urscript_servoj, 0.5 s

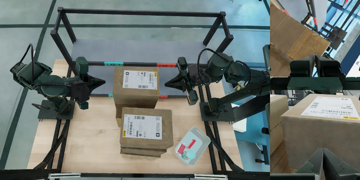R joints 6 67 86 -30 -5 -3, -38 -97 462, -15 97 -20, 99 16 3, 0. L joints -31 78 113 -69 -49 33, -39 156 478, 35 -86 -37, 58 -11 80, 0. Camera -331 45 1028, 43 -2 -90, 0 -100 3
servoj([0.0974, 1.1768, 1.4964, -0.5212, -0.0827, -0.0460]) # right
rq_move(255) # right
servoj([-0.5371, 1.3569, 1.9666, -1.2094, -0.8473, 0.5709]) # left
rq_move(255) # left

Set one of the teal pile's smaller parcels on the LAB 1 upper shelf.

servoj([0.0972, 1.2049, 1.5112, -0.5081, -0.0768, -0.0444]) # right
servoj([-0.5067, 1.3578, 1.9245, -1.1388, -0.8300, 0.6024]) # left
